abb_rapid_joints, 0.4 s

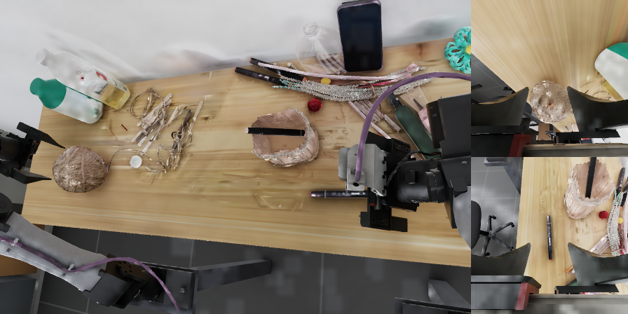R joints 8 81 40 -36 -59 -74, 218 -151 81, 0 86 -51, 100 -1 -2, 86. L joints 51 129 114 -70 -3 -21, 275 637 83, 2 11 -99, 95 -32 -2, 87. Camera 136 -211 703, 20 43 -88, 8 -90 -42
T_ROB_R: MoveAbsJ [7.9,81.4,40.0,-35.7,-58.6,-73.8], vmax, fine, tool0;
T_ROB_R: g_MoveTo 85.9;
T_ROB_L: MoveAbsJ [50.6,128.7,114.1,-69.9,-3.0,-20.8], vmax, fine, tool0;
T_ROB_L: g_MoveTo 87.0;

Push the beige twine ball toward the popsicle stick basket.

T_ROB_R: MoveAbsJ [7.9,81.4,40.0,-35.7,-58.6,-73.9], vmax, fine, tool0;
T_ROB_R: g_MoveTo 87.0;
T_ROB_L: MoveAbsJ [51.5,131.7,115.8,-70.4,-1.9,-22.4], vmax, fine, tool0;
